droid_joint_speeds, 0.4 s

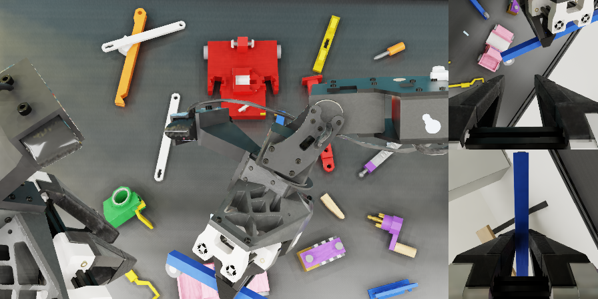R joints 5 4 8 55 62 20, -141 -8 256, -72 37 -59, 40 -47 -79, 10. L joints -27 -14 5 19 68 -74, -114 86 355, 4 -60 -80, -70 -59 40, 29. Camera -149 -10 780, 27 2 -96, 3 -100 -1

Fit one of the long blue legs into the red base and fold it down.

[-0.06, -0.04, 0.16, 0.33, -0.09, -0.97, 1.00, 0.11, -0.03, 0.07, -0.15, -0.16, 0.08, 0.51]
